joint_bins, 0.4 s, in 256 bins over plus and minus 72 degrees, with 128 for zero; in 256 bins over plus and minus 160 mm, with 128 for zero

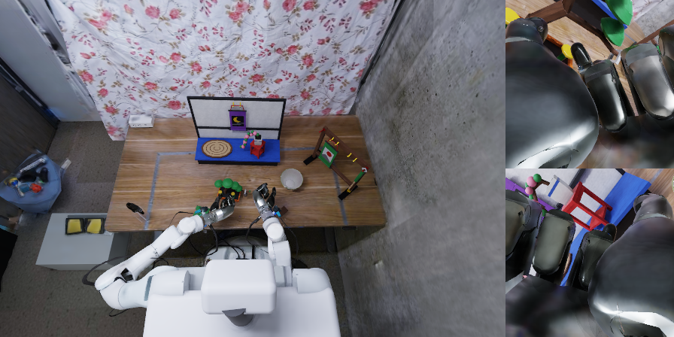R joints -85 -2 -19 -141 158 38 -14, 482 -132 163, 80 -53 -28, -55 -84 3, 30, tips 1 -152 239, 1 -192 240, 9 -149 145, 31 -152 139, 49 -153 126. L joints 64 62 32 -125 152 -6 14, 465 92 94, 97 -2 -23, -3 -100 -2, 30, tips -33 151 226, -32 191 224, -17 158 128, 3 162 122, 21 171 111. Camera -80 -21 1379, 48 -2 -88, -2 -100 1

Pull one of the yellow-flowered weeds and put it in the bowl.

128 128 128 128 128 128 128 81 128 128 128 128 128 128 128 128 128 128 128 128 128 128 128 129 131 123 121 114 120 128 192 122 114 131 121 146 130 128 128 128 128 128 128 128 128 128
